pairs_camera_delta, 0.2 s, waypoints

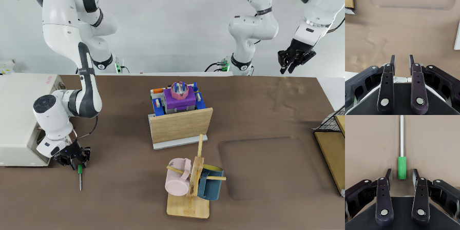R -391 213 904, 2 73 68, -97 19 -17, 39. L 443 -175 835, -2 58 81, -99 9 -9, 28. Camera 884, 2 -58 -81

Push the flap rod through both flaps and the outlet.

R: position x=+0 y=+0 z=-2 rotation rx=+0.0 ry=+0.1 rz=+0.0 grip=+1 | L: position x=+0 y=+0 z=+0 grip=-1
